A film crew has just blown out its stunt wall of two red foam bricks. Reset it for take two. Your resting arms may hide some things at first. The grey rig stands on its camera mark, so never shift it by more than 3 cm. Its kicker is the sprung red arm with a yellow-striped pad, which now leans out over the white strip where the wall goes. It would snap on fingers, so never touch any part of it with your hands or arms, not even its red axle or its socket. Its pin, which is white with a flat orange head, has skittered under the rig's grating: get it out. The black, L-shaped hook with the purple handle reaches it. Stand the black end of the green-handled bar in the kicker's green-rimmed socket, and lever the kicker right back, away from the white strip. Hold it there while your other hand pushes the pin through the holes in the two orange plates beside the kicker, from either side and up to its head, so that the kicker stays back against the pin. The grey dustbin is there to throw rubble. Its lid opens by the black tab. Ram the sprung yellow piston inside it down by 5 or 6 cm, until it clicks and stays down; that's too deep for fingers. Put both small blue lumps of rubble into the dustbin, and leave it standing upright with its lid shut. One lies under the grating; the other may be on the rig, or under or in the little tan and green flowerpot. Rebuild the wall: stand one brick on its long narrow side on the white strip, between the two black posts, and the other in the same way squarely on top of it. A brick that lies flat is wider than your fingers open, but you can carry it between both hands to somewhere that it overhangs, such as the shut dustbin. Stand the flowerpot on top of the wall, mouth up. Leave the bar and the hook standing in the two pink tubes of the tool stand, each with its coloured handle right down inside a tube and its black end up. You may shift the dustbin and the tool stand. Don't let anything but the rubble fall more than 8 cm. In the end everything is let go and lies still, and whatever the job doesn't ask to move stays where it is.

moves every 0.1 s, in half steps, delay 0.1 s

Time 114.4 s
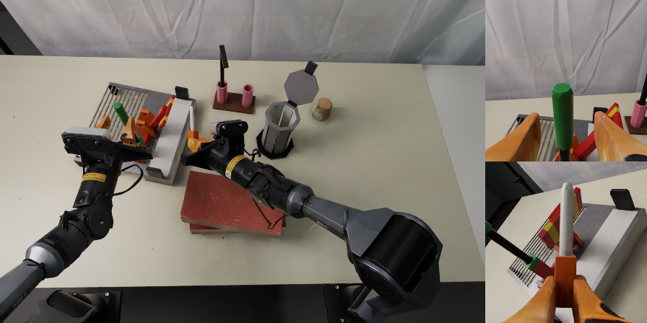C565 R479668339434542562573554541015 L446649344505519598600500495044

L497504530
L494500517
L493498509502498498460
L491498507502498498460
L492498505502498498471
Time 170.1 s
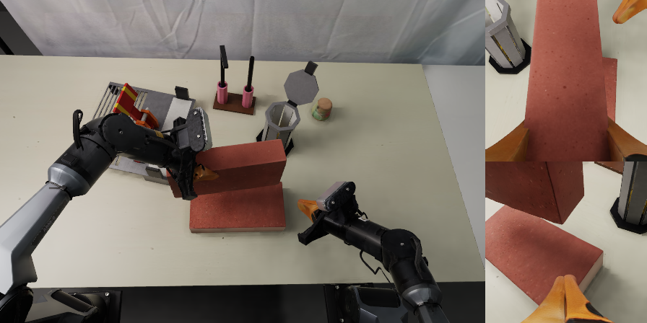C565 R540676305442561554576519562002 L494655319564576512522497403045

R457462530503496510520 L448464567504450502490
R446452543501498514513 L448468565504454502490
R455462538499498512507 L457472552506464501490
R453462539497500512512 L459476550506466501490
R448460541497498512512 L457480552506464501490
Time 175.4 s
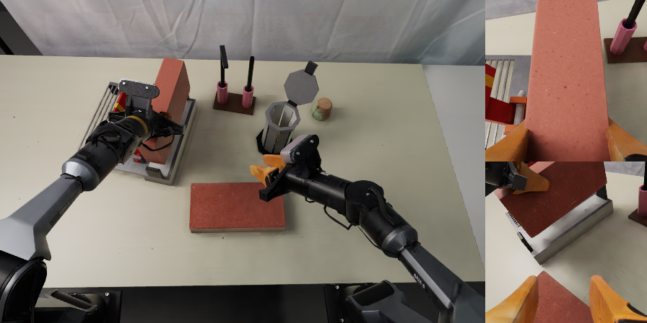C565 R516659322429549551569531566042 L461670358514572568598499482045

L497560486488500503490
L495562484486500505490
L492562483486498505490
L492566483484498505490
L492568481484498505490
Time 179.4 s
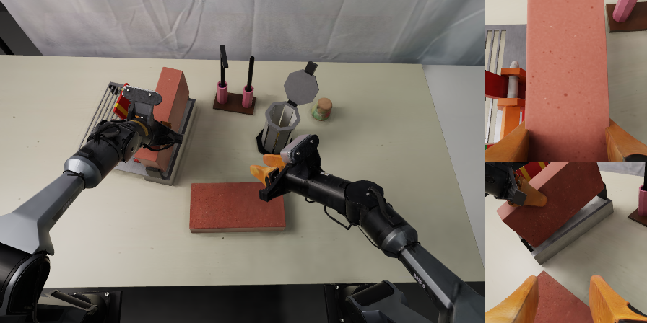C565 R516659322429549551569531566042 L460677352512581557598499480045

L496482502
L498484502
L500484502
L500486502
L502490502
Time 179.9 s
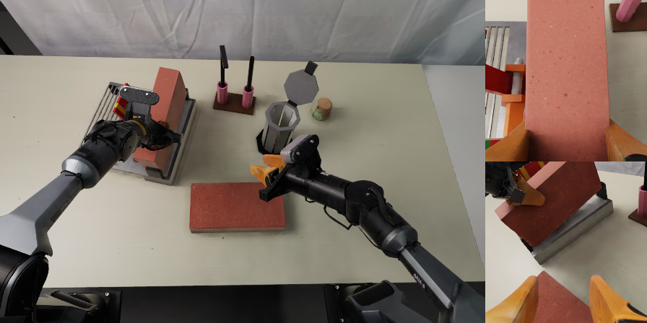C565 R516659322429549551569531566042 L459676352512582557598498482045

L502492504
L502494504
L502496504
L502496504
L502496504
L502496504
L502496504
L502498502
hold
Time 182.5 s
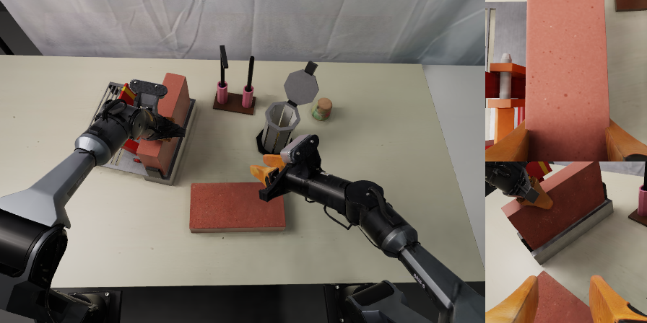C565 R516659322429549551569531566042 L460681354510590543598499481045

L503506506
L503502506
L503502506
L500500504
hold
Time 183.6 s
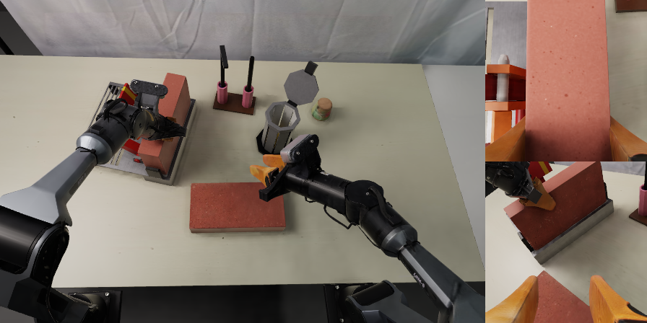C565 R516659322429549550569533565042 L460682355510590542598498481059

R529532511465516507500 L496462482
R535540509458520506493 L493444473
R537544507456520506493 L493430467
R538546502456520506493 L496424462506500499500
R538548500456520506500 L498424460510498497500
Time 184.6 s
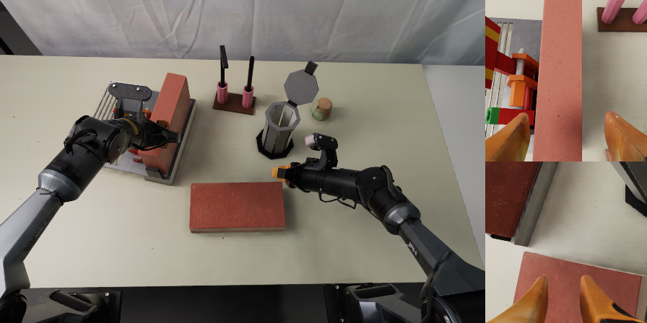C565 R529675323436567537575564515026 L460661342514582556599493485060

R535546487456522506500 L510488441525500488494
R533544485456522504495 L510504439523502486490
R531542485456524504500 L510514439521504486493
R529540485456524504495 L512532441519506484489
R529538487456524506500 L512544441517508484492
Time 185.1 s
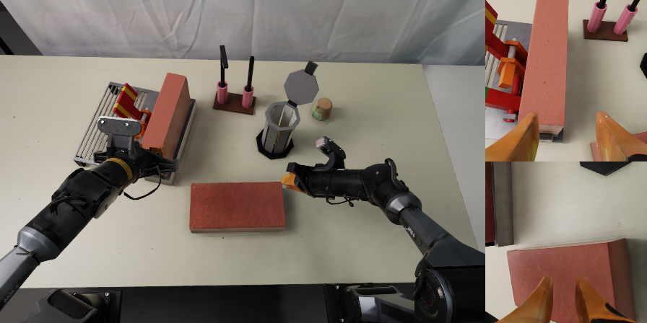C565 R534682321438573527573567486020 L462661331520572567598486485047

R521526490470516505500 L510532459511508489500
R517522492474514502500 L513536463507510491490
R515522493472514503500 L516546462507514491490
R515520493472514503500 L516552462507514489500
R517522492470516503494 L520560462503518488491
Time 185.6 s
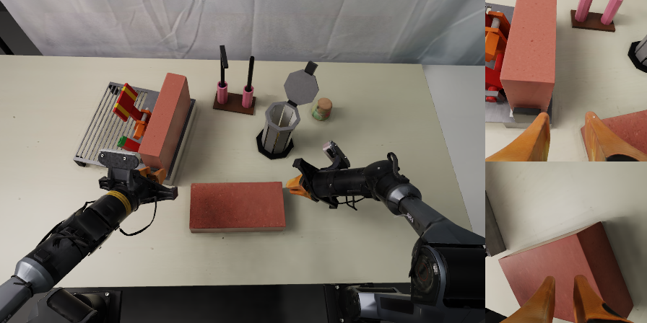C565 R538688320438576517566563459016 L463672321530565570595478480030

R517522492470518503494 L525562463501520488491
R515520493472516503500 L521556470499520490500
R513522493468518505500 L522562476495520488492
R514524495464520505500 L526566479491522487492
R512518495472516505500 L523548484491518489500
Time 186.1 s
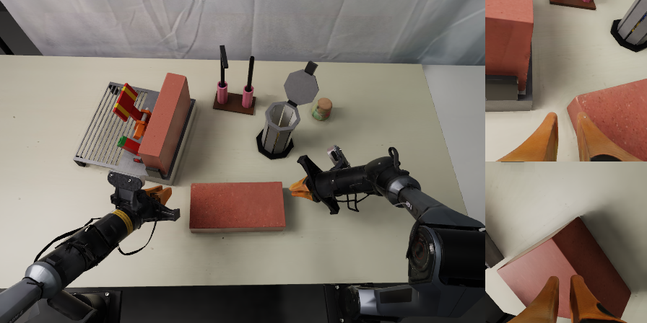C565 R540692319436577509558555440011 L467684315543563565590470469016

R512518497472516503500 L521542492491518487494
R510518499470516503500 L520540500491516487495
R510516499474514502500 L516534498491514489500
R508514499476512502495 L512528503493512489500
R506512499480510502495 L509526505493510489500
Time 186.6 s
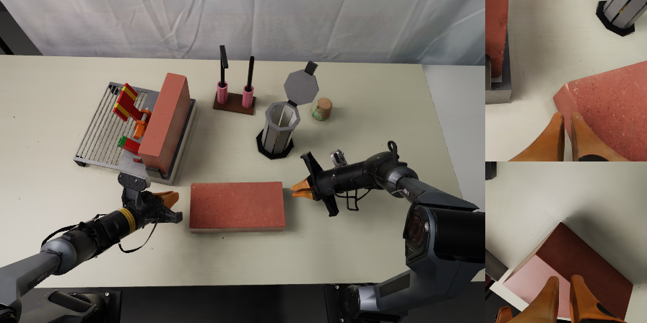C565 R542695320435576502549544424009 L471692315555562556583459463008

R506510499482510502500 L509522509495510488500
R506510497484508502500 L509514511497510488500
R506506497488506501500 L509506505499508494500
R506506497490504501496 L507506505500508496492
R506506497490504501500 L503508508500506496492
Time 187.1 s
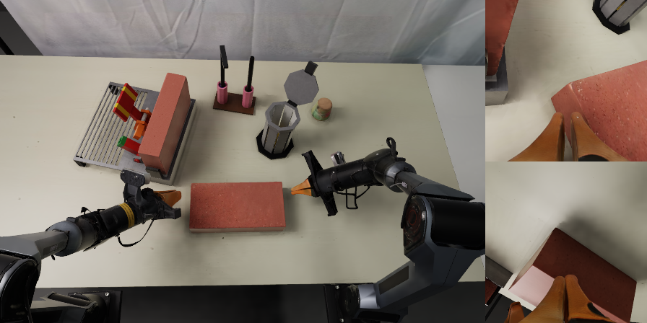C565 R542697321433575499544537418002 L472696317562560552579451463008

R506506497490504501500 L501510510499506494500
R506506497490504499500 L503508510499506492500
R506506495492504499500 L505504506502506496500
R503504494494502499500 L504502502502506498500
R503502494 L504500498
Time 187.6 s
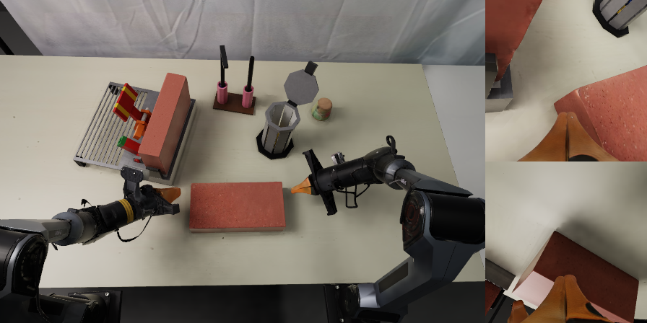C565 R542697322433574497541534415000 L472698319565557550576446463000

R503502494 L504500496
R503502494 L504500496
R504502496 L504500496
R504502498 L502500496
hold
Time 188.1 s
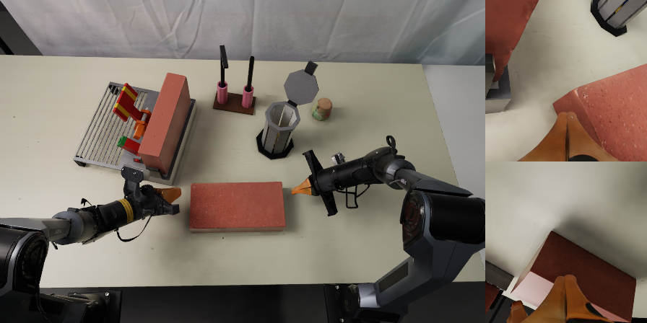C565 R542698321433574496541533415000 L472698319566557549575446462000

hold
hold
hold
R492516499 L506516499
R486530499 L514532501
R480540500 L518540500
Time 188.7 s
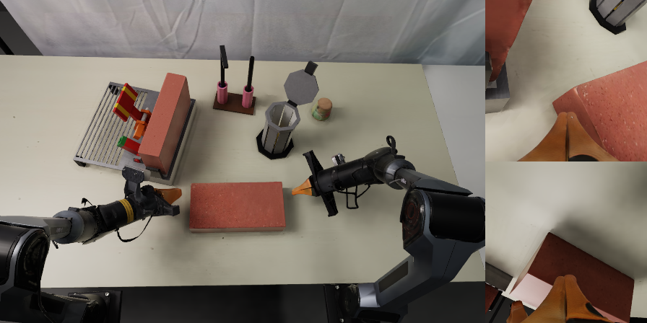C565 R542699321433574495541532415000 L473699319566557549575447460000

R476544500 L522542498
R474532500 L524530498
R472520501 L526518498500500500500
R472510501 L528508497
R470508501 L530502499
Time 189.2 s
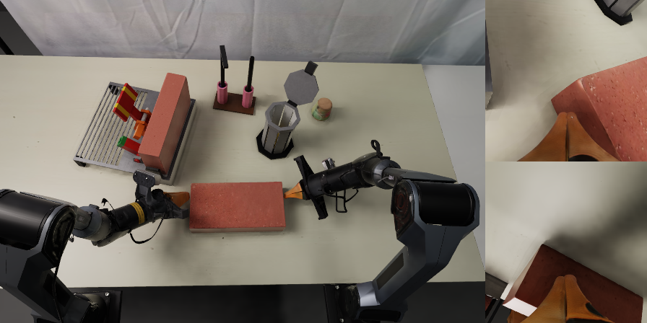C565 R538704320433574495541532415000 L477706319566557548575447460000

R480506500 L520500502
R488506499 L512500501
R492494499506496499500 L510488499506506503500
R492480499512492501500 L510476501513510509500
R492470501518486500500 L510466501517516512500
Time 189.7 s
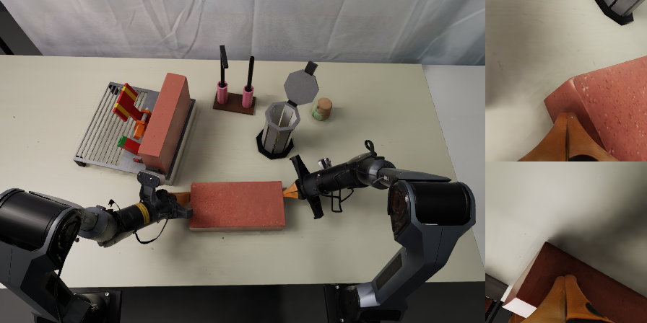C565 R536705321433575496542533415000 L479706319565558550576448460000

R492462499524482500500 L510458501521518514500
R492458497526478500500 L510456497526520516500
R489456495528476501500 L510456497528522517500
R489456493528476501500 L510458497528522517500
R489458491530474501500 L510460495528524519500
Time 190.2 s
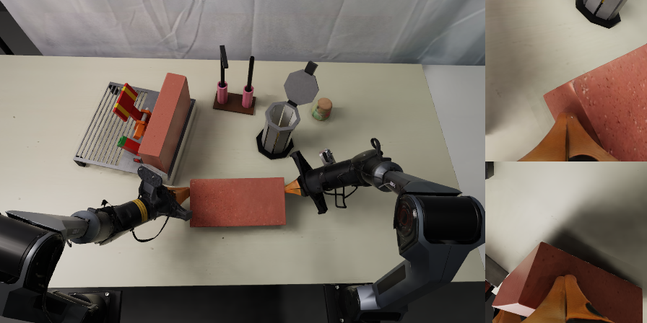C565 R536698322434575502550545426000 L479699320564557551576463446000

R489462489530474501500 L510462495530524519500
R491466487532472501500 L510464495532526519500
R491468485532472501500 L512466495534526521500
R491468485534470501500 L511466493534526521500
R488470483534470499500 L511468493534526521500
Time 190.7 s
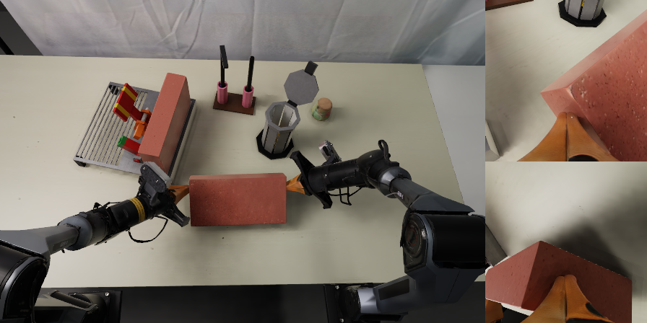C565 R536692322435575507561558447000 L478694320564557552570486430000

R488470483534470499500 L511470489534526523500
R490472483536472499500 L513472487536528523500
R490474481536470499500 L512472483536528523500
R490476481536470499500 L514476481534528523500
R490478483538472498500 L514478477534528523500
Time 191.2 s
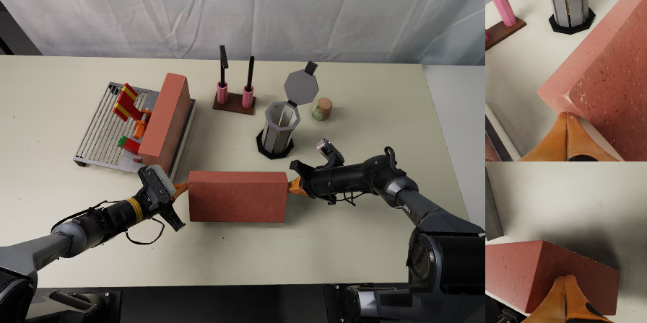C565 R536688319435575512571566475000 L478689319563555555558514420000

R488478483538474498500 L514480477534528523500
R489480485538474498500 L514482477534528523500
R489482485538476498500 L516482476534526521500
R489484485538476498500 L516482478532524521500
R488486483536476497500 L516482478532524519500
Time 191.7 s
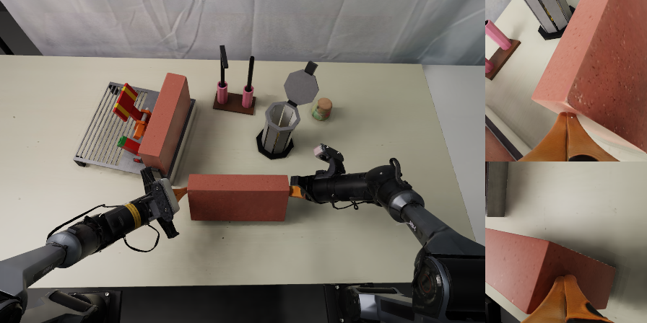C565 R536686315435574518575566504000 L477688316562555556537542417000

R488488483536476497500 L516484478532524519500
R488490483534476497500 L516486478532524517500
R488492483534476497500 L516486478532522517500
R491492485532478497500 L516486480530522515500
R491494485530478497500 L516486482529520513500
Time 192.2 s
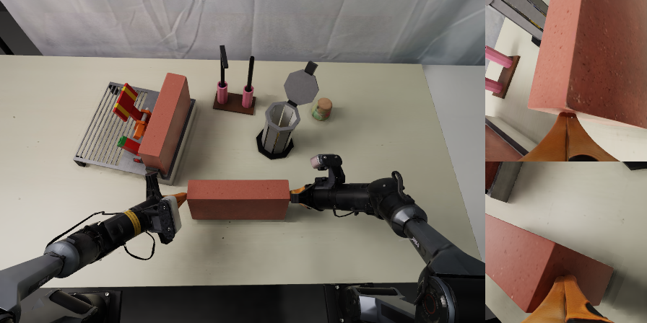C565 R536685312435572524576558530000 L477688313561555557516562423000

R491496485530480497500 L517486484527520511500
R491498485528480497500 L517486484527518509500
R491498487526482498500 L517484486525518508500
R491498487524482498500 L517484486525516508500
R489496491518488498500 L517484490518512502500
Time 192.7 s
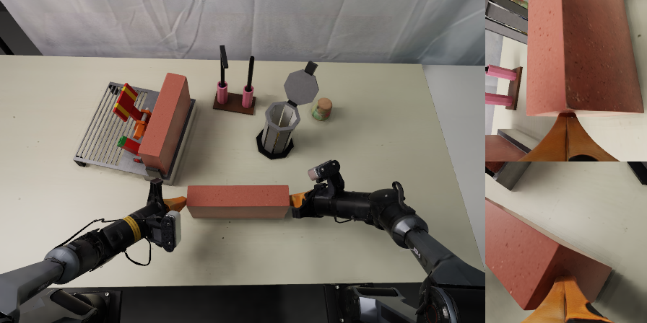C565 R537686310435570528573548549000 L477689311561554559499574433000

R489494493510492501500 L517484492512508497500
R487492493506496503500 L518482494505506493500
R487492493504496504500 L516484495503504494500
R487492493502496504500 L516486495503504494500
R487492493502496504500 L516486495503504494500
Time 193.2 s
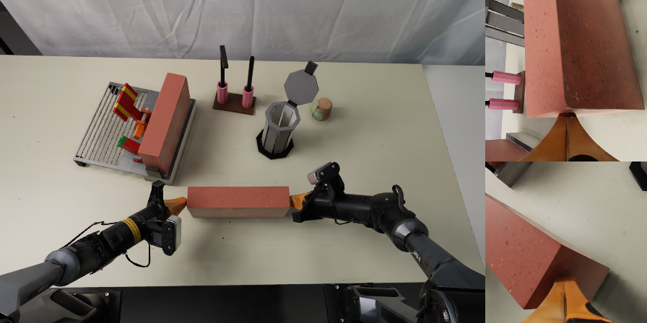C565 R537687310435570530572545553000 L477689310561553559495577437000

R487494493 L516486495503504494500
R487494493 L514486497503504494500
R489496491500496504500 L512486497504504496500
R489496491500494504500 L512486499504504496500
R489496491498494504500 L512488499504504496500
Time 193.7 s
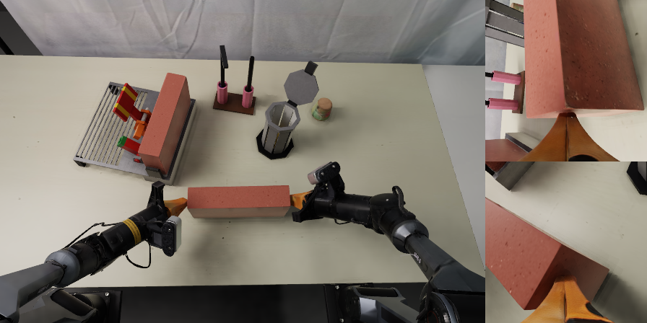C565 R537686310435569532573544553000 L477689310561552560496577437000

R489496491498494504500 L512488499504504496500
R489496491498496504500 L512488499504504496500
R489496491498496504500 L512488499504504496500
R489496491498494504500 L512488499504504496500
R489496491498494504500 L512488499504504496500
R489496491498494504500 L512488499504504496500
R489496491498494502500 L512488499504504496500
R489496491498494504500 L512488499504504496500
R489498493496496504500 L512490503500504496500
R489500495494494503500 L513492505
R488502497492494503500 L511494507496502496500
R488504499490494503500 L511494511
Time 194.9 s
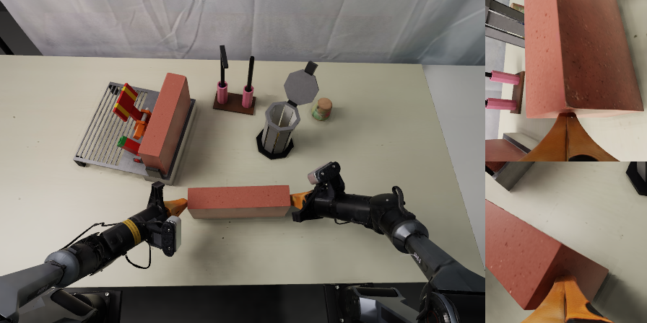C565 R537686311435569532573543553000 L477689310561552559497576435000

R487502495492494503500 L511494511
R489500493494494503500 L511492509
R495500490494494503500 L503492508
R503500490494492503500 L495492507
R511500491496492504500 L484494505
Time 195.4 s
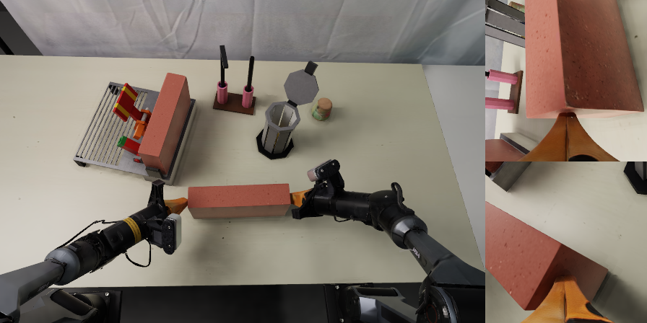C565 R537687311435570530573545552000 L477689310562553558497575434000

R522500496496494502500 L476494506
R532502501 L466498505
R543504506 L458506502
R540500522501502494514 L458492502494494505514
R536496539501502492507 L464478499493492507508
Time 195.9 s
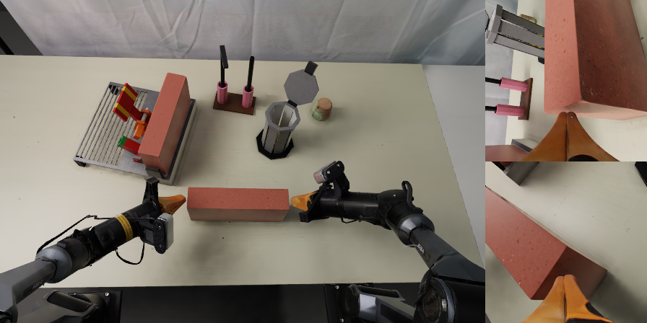C565 R539685309431568525568549555002 L476685311567548557496578438002

R533492553501502490506 L466474503495486511508
R536490563501504490500 L465478509500482516500
R545490572499506486513 L463482514506474524510
R554492579496508482510 L463484516509470527508
R564498582494510478518 L463486518504468524511
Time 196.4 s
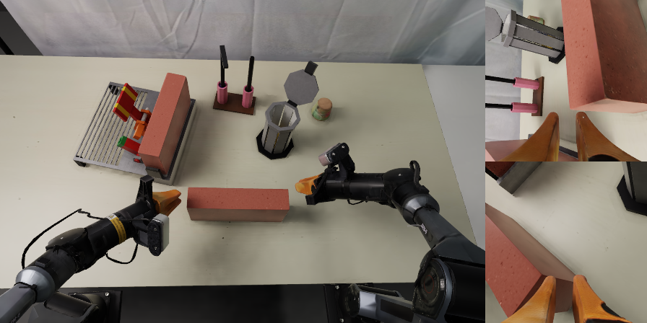C565 R543682319433570525568545558018 L474677309563549560493581441017

R572504584492512475514 L462486520498466518508
R565510566492512479506 L463492518495470513500
R566516564494514478515 L469494513491474509507
R571520568496514476515 L475496508487476507507
R578522579496516474507 L479494508482476506500
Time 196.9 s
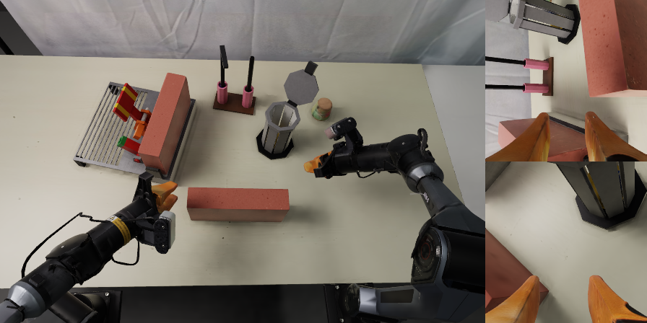C565 R551681332442578522574539554043 L473671311552552568493582443031

R564518560498516478500 L477502508484478505500
R564520564502516478512 L480502504480482504508
R568522576506516477512 L488502499476484502508
R575524591510516475506 L495498494472486501500
R563518572510514479500 L493506495476488502500
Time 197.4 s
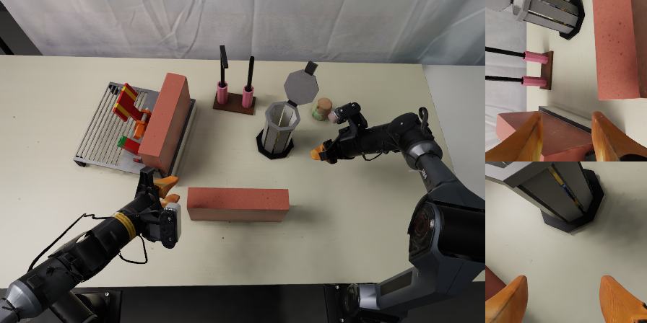C565 R559684343452585522580532551058 L474667311547556568499577437041

R559520573510512481509 L503512488472492501508
R558522583512512479509 L511514485466494501508
R561526597516512476505 L520514482460496500500
R553518575514512481500 L511518485468496501500
R549518576514510483508 L516522482466498501507
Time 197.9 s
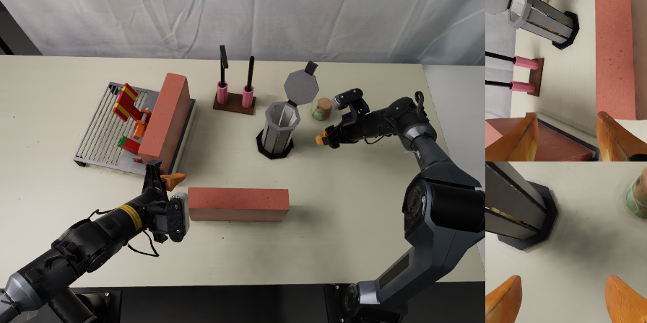C565 R565689356461588527583522551068 L479664309549563561504568427048

R548520586518508482508 L524524482464500501507
R552524600520508480500 L532522479460502500500
R545518576517508484500 L520522482468500501500
R543518576519506484505 L528524481464504499507
R542520586520504482505 L542526480457506496507
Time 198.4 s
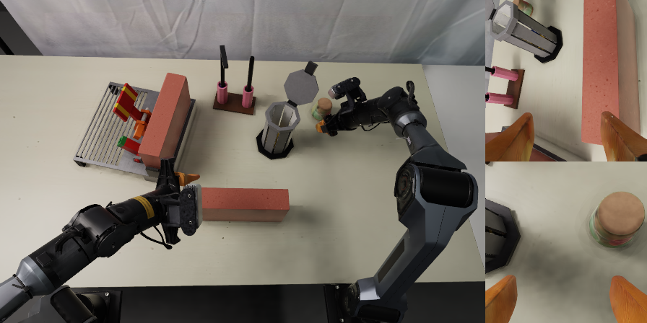C565 R569693369467589532585513552076 L487663307552570549505555417056

R542516578521504484500 L535524483462506498500
R538512567519506484500 L541530486457506496506
R536510559517506486500 L550536493453506492506
R535504547515506489500 L558548500447508491509
R533502535511506491500 L555554505447508489506
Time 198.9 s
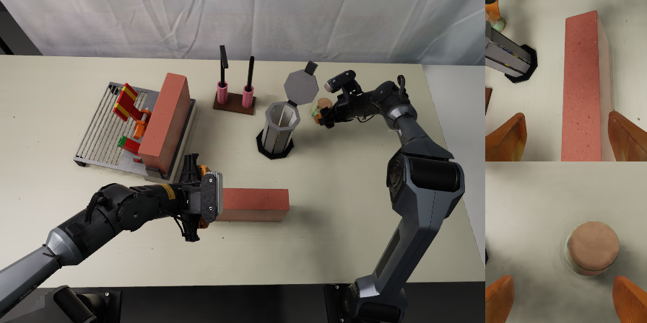C565 R570697379470588538584505554080 L498665306559575530504535406068

R535498527509506491500 L536544501457506492500
R535496525509508493500 L524542502465504493505
R532498521509508493500 L516538502469502495505
R532498521509508493500 L512538503469502495500
R528498517507506493500 L510534501473502494500
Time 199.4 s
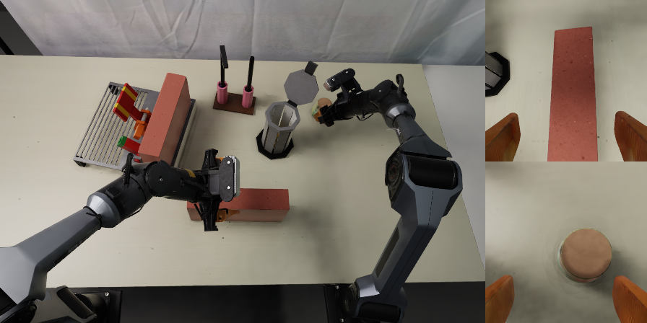C565 R571698381472587540584503554080 L507673309563576514503515401077

R521500512504504496500 L506528497475502494500
R515500507 L501518494480502496500
R506498501 L499516494482502498500
R502498500 L499518494482502498500
L499520494482502496500
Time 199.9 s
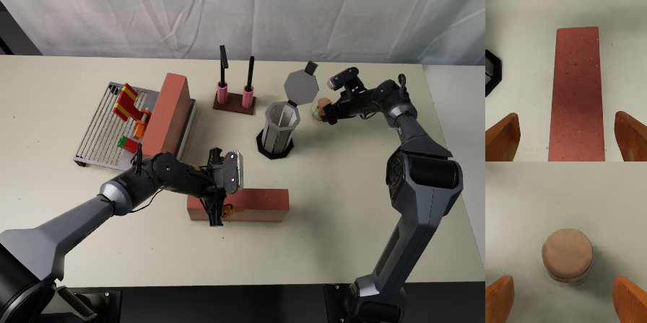C565 R574698383475587542585499553080 L509677311565576509504508400077

L499522494480502496500
L499520494482502496500
L497514492484502498500
L495508490486502497500
L493504491488502497500
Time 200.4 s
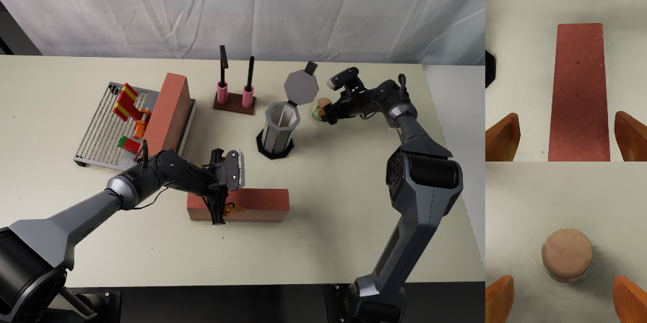C565 R574698383475587542585499553080 L510680312565576506505504400077

L493504491488502497500
L493504491488504497500
L493504489488504497500
L495504490490502499500
L497502492492502499500
L500502496
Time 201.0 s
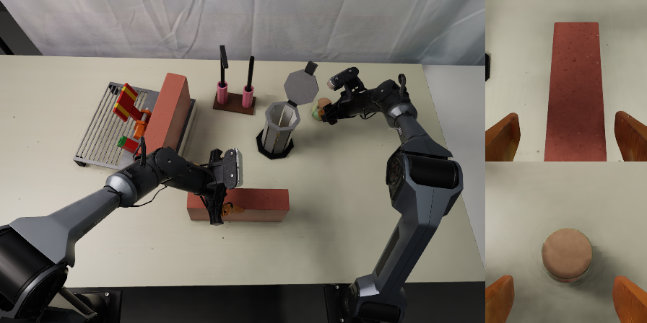C565 R574698383475587542585499553080 L509680311566575502504500400077

hold
hold
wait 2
R497514508 L498514496500502500500
R494528517502502500500 L495530492502504500500
R490540523 L495542492502506500500
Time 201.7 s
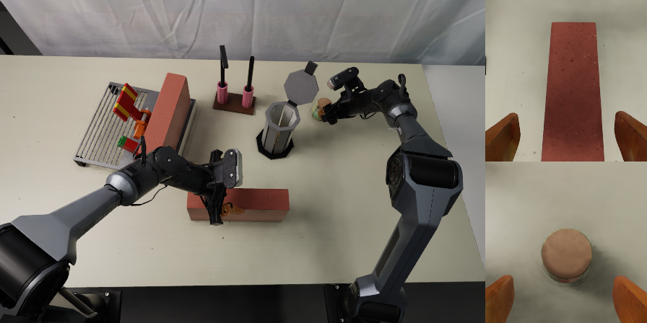C565 R574698383475587542585499552080 L509681310567575500503498400077

R486546525 L493550495
R482542526 L494548499
R480538526 L496544500
R480536526 L496530502
R482534524 L496518500
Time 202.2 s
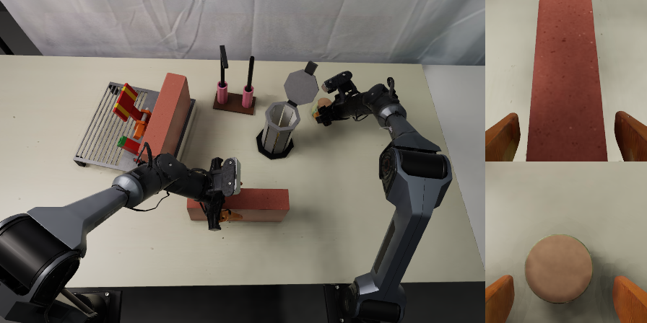C565 R573706386476587542586499551080 L509688309567574499500498400077

R486524517 L496510498500500502460
R489512511 L496508498500500502460
R491504509 L496508498500500502460
R493502507 L496508498500500502460
R493502507 L496508498500500502460
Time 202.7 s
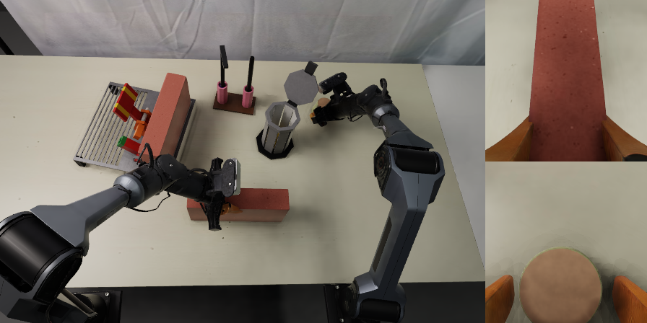C565 R571710388476587542586499551080 L509689309567574499500499400044

R492504505 L496506498500500502460
R494504505 L496506498500500502460
R496502502 L496484498
L496464498
L494438505498494500490
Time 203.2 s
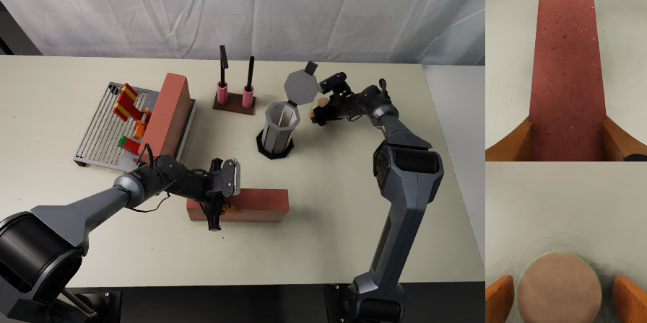C565 R571711389475587543586499551080 L509689309567575499501498400044

L495414511498490496490
L494398521495482490490
L490394525495478488490
L488404525495478488490
L485406528495476490490
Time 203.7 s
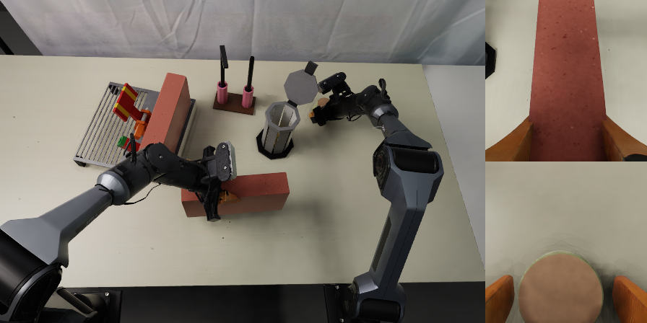C565 R571711389475587543586499551080 L507676313568573504512494401044

L479406532497474492490
L475408533497472492490
L467410535499470494490
L464412540500468496490
L465422535502472498490
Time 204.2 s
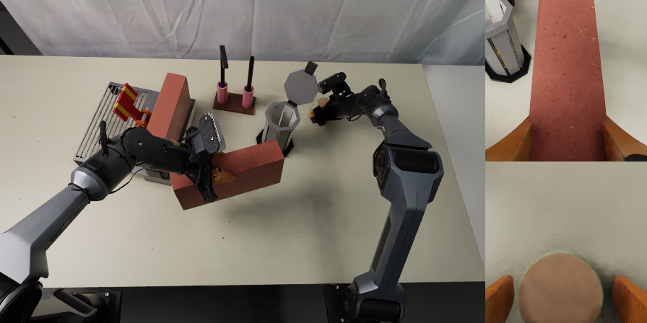C565 R571711389475587543586499551080 L502661320569571515532489406044

L460426540502470500490
L454428543502466502490
L459436538504470502490
L456438540506468501490
L450438545506466503490
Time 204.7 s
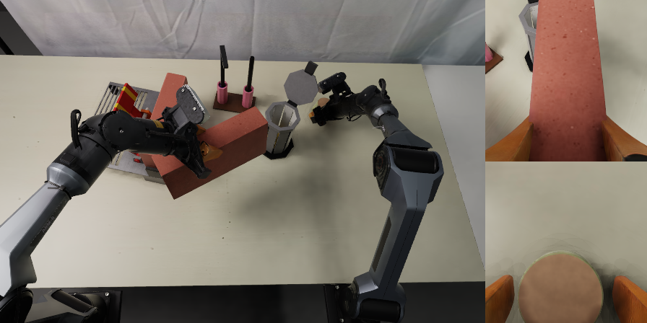C565 R571711389475587543586499551080 L495651328564572528550489414044

L457446536506472501490
L454446541506468503490
L448446545506464503490
L457452536506470501490
L452456543508468501490
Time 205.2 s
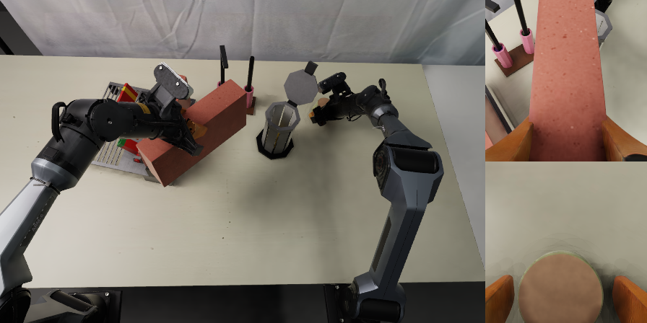C565 R571711389475587543586499551080 L485644338552574542570492429044

L446460549508464503490
L458462540508472503490
L454466547508468503490
L447470555508462503490
L442476564508456501490
